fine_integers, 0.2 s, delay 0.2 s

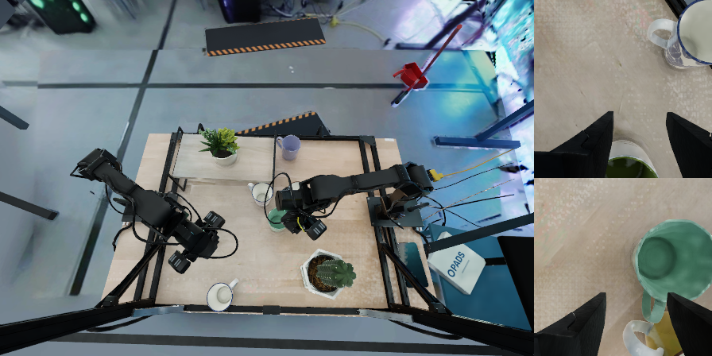R -68 -74 163, -12 19 -97, 74 67 5, 40. L -176 203 197, -25 -31 -92, -82 57 3, 36. Camera -253 20 932, 41 0 -91, 2 -100 0
-6798,-7436,16327,-11842,-27002,-1963,4029,-17607,20295,19686,12906,-24375,2292,3551

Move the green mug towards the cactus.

-6796,-6130,16140,-11571,-27149,-2023,4074,-19042,22520,18903,12839,-24363,2058,3565
